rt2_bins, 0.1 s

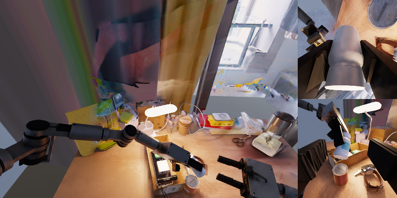R 411 -270 176, 41 91 1, 91 -41 0, 66. L 435 -185 150, -17 -86 -48, 58 31 -75, 37. Base. Camera 123 2 688, 82 0 -57, 0 -100 0

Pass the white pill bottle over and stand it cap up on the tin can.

0 127 125 128 128 128 128 23 129 128 127 135 119 123 141 128 128 128
